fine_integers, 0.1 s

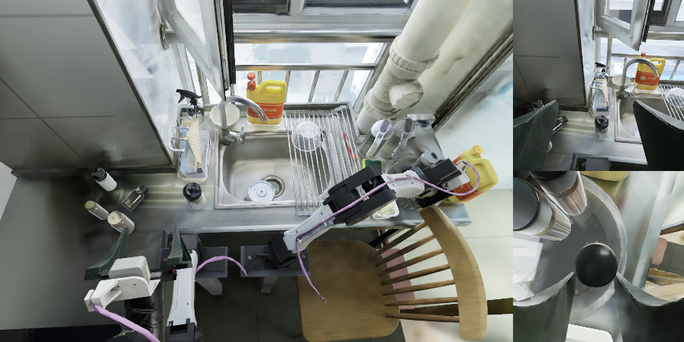R 186 -651 74, 21 -68 -70, -96 -28 -1, 44. L -38 131 459, 98 11 18, 11 -99 0, 87. Camera -193 -47 962, 48 -3 -88, -3 -100 2
18613,-65143,7351,20268,-15373,8584,4430,-3763,13103,45885,-19570,-1033,-23475,8696

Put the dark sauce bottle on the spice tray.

18599,-66587,11208,19371,-14990,9173,4381,-3740,13103,45859,-19595,-1019,-23448,8700
